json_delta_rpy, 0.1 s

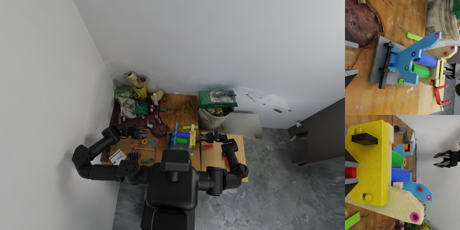R 390 -213 137, 2 96 -28, 100 -2 2, 16. L 339 251 221, 15 -76 -63, -98 -20 0, 30. Camera -85 14 1424, 47 2 -88, 9 -100 2

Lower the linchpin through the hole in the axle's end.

{"right": {"position": {"x": 0.2, "y": 0.1, "z": -1.9}, "grip": 0.00}}
